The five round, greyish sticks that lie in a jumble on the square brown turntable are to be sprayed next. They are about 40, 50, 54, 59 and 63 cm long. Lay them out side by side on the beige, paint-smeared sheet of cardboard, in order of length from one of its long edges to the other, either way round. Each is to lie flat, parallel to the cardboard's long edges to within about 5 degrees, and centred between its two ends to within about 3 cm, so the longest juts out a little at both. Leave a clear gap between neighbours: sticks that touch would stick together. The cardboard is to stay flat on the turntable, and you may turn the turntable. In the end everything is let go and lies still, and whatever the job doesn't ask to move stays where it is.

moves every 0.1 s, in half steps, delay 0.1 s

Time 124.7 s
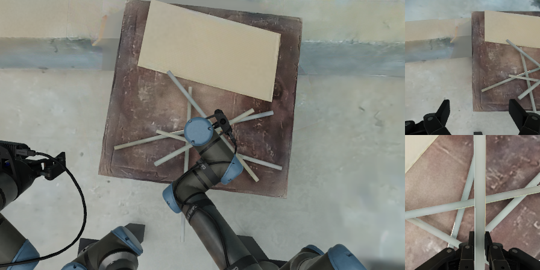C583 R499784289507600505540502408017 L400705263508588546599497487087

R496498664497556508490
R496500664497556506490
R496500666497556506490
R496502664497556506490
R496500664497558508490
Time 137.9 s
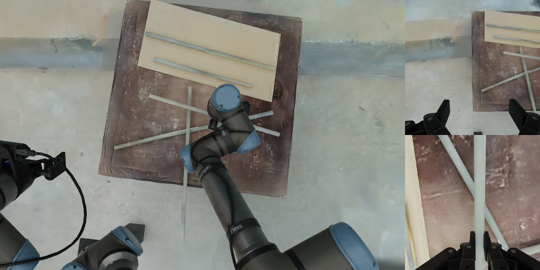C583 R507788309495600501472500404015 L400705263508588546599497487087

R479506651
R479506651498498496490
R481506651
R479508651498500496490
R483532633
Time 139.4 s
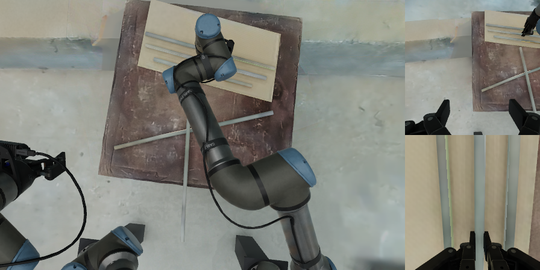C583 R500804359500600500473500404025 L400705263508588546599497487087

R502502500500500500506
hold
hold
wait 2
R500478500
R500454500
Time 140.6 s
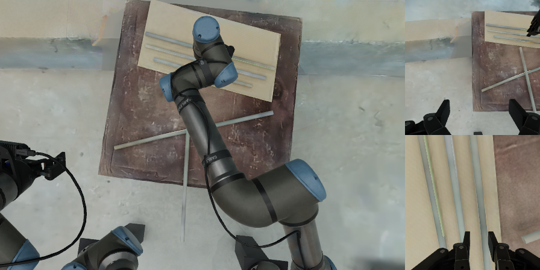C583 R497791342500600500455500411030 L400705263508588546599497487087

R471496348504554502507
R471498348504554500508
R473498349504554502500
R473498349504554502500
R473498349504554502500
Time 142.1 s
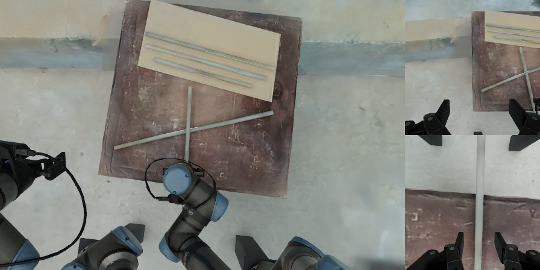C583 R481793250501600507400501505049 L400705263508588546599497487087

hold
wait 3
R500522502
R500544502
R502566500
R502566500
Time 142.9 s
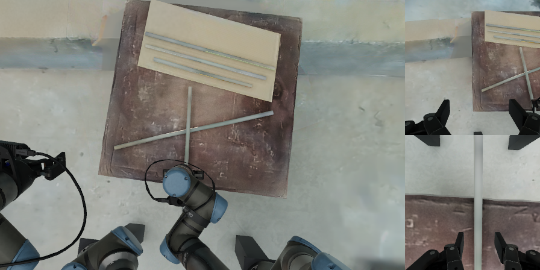C583 R481799250500600508400500505049 L400705263508588546599497487087

R502552500
R502534500
R500516498
R502508498
R502502498500500500460
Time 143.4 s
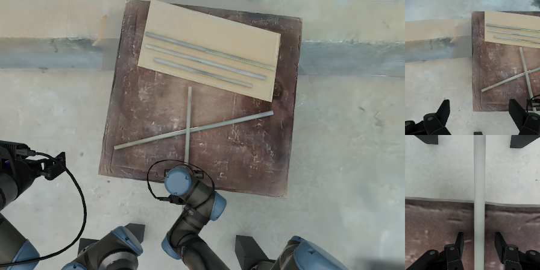C583 R481806250500600508400500505049 L400705263508588546599497487087

R502500498500500500460
R500500498500500500460
R500500500500500500471
R500500500500500500485
R500500500500500500485
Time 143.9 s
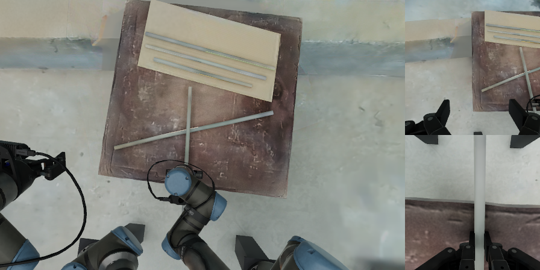C583 R481806250500600508400500505016 L400705263508588546599497487087

R500476500500500500485
R500454500
R507422529500492500490
R514410558500484498490
R526434605500470498490
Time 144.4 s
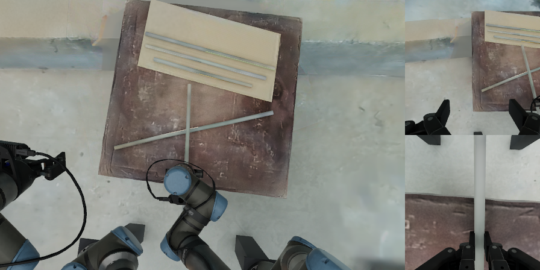C583 R483795254501600507400501500016 L400705263508588546599497487087

R533468632500460496490
R540496651500454496490
R540496651501454494490
R540498651501456494490
R540498651501456494490
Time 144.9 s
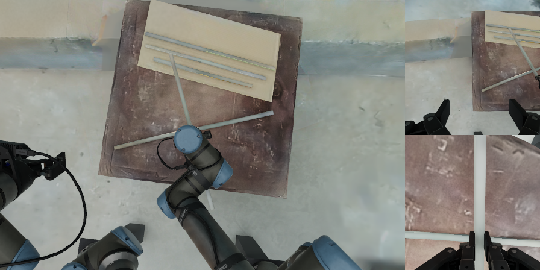C583 R491791287502600508406504467016 L400705263508588546599497487087

R540498651498456496490
R540498649498454496490
R540500649498454496490
R540500649500454496490
R540500651500456496490
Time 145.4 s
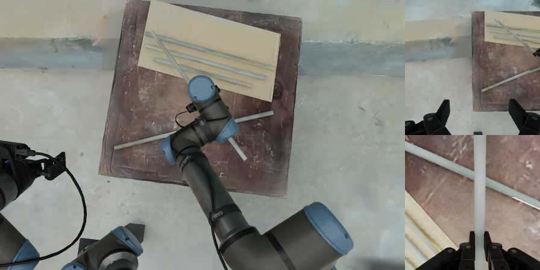C583 R500790321502600508424507435016 L400705263508588546599497487087

R540498651501456494490
R540500649501456494490
R540500649501454494490
R542500649498454496490
R540500651498454496490
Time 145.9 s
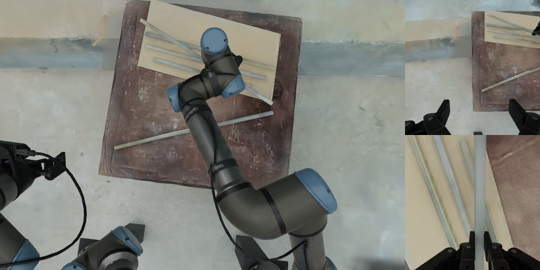C583 R509789356503600510452510413016 L400705263508588546599497487087

R537528634498460496490
R533554616500466496490
R519574568500482498490
R511572533500492500490
R501554506
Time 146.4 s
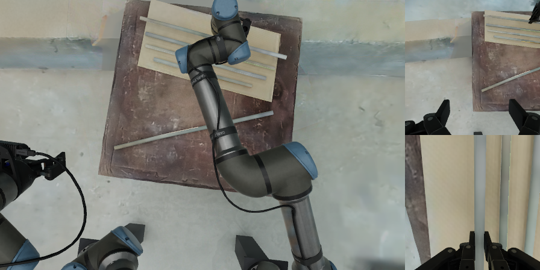C583 R514800378503599510473510404016 L400705263508588546599497487087

R504538504
R502518502
R502508502
R500504500500500500515
R500502500500500500515
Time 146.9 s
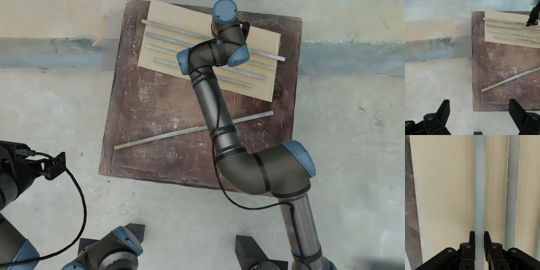C583 R515804379503599510473510404016 L400705263508588546599497487087

R500502500500500500515
R500500500500500500505
hold
hold
hold
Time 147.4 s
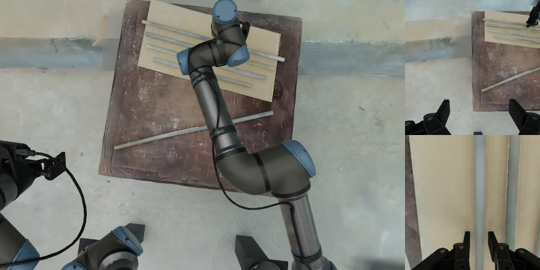C583 R515804379503599510473510404030 L400705263508588546599497487087

R500476498
R498452496
R492422463500496500500
R485408432500490500500
R473438383498480500505
R469474360496476500505
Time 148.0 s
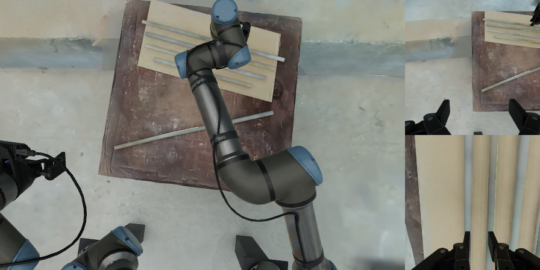C583 R513790368502600509478509403031 L400705263508588546599497487087

R465504340494474501508
R467500344494474501500
R467502344496472502507
R467502344496472500500
R467502342496472500507
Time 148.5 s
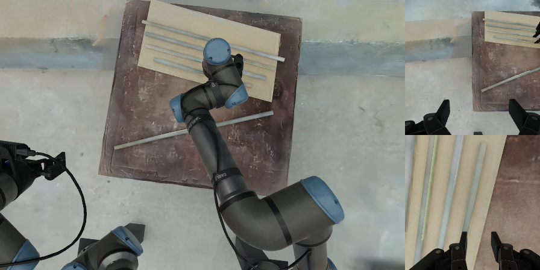C583 R505792331501600505500505400043 L400705263508588546599497487087

R467504342494474499500
R468504350496474502506
R470504358496476502500
R476502393496482502500
R482500422496486500500
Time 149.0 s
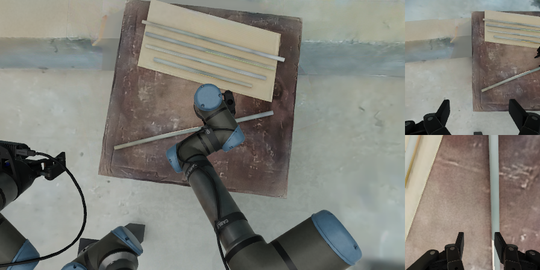C583 R499793297500600500519500402049 L400705263508588546599497487087

R491500465500494500500
R496498483
hold
hold
hold
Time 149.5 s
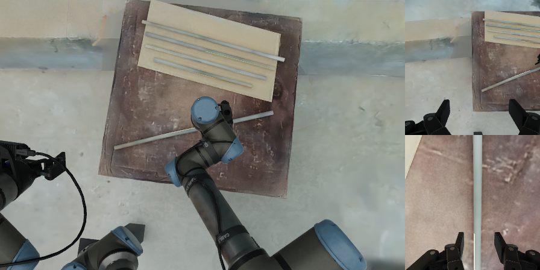C583 R497793293500600500521500402049 L400705263508588546599497487087

hold
R500522500
R500546502
R500564502
R500564500
R502550498
R502536498
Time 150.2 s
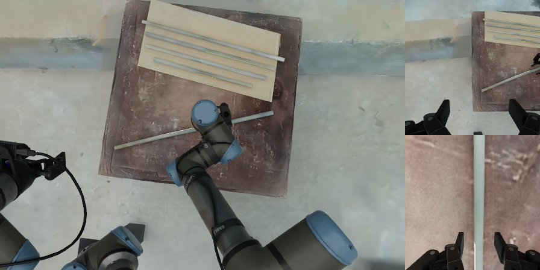C583 R497805293500600500521500402049 L400705263508588546599497487087

R500516500
R500508500
R500502500498500500460
R500500500498500500460
R500500500500500500460
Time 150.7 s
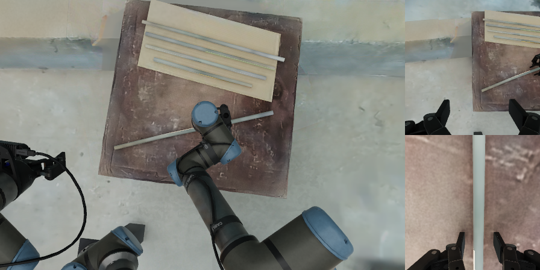C583 R497807293500600500521500402029 L400705263508588546599497487087

R502500502500500500471
R502500502500500500485
R500500500500500500485
R498500500500500500485
hold
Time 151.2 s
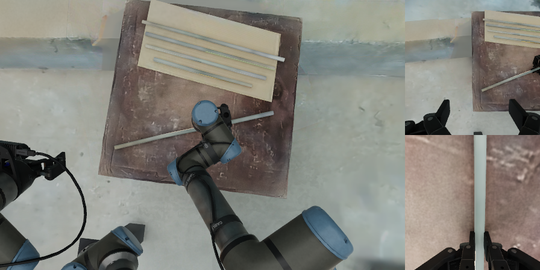C583 R498807293500600500521500402015 L400705263508588546599497487087

hold
hold
hold
R500476500
R500450500
R507418535504506500490
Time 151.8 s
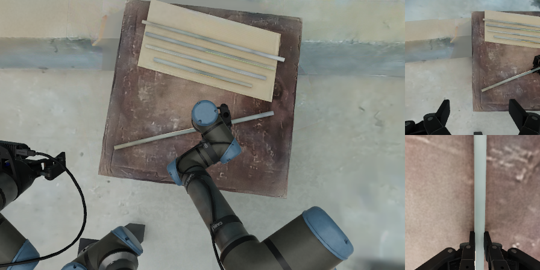C583 R498803293500600499521499402015 L400705263508588546599497487087

R513408570506510501490
R527434619510518499490
R530468642512520499490
R535494660514524499490
R535494660514524499490
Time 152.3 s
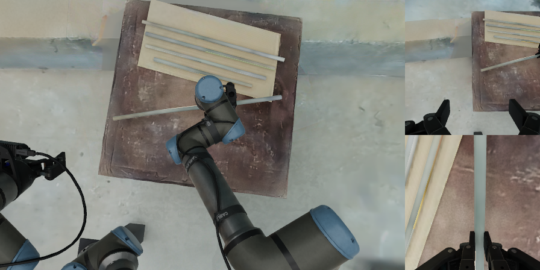C583 R502791318500600507509507401015 L400705263508588546599497487087

R537496660514526499490
R537496658514524499490
R537496658514524499490
R537496658512524499490
R537498660512524499490
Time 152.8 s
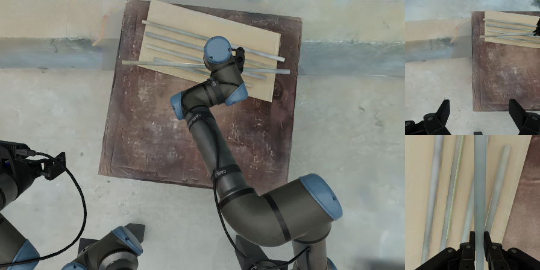C583 R510789355503598518489519402015 L400705263508588546599497487087

R537498660512524499490
R534520648512522499490
R533540636510520499490
R523564589506512499490
R515572552502506498490
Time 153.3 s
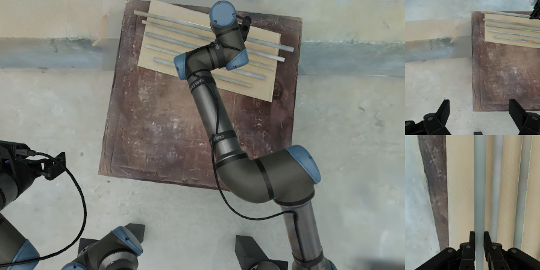C583 R517794388507596526474527407015 L400705263508588546599497487087

R508558517
R507536513
R506514505
R502506502
R502500502500500500515
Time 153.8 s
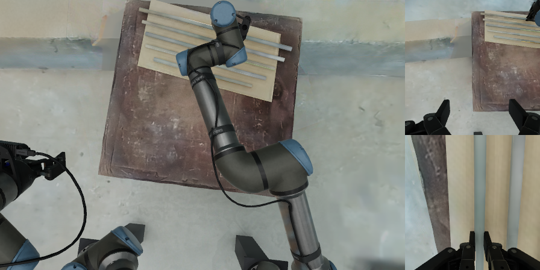C583 R517803390508596526474527407015 L400705263508588546599497487087

R502502500500500500515
R502502500500500500515
R502502500500500500505
R502496502
hold
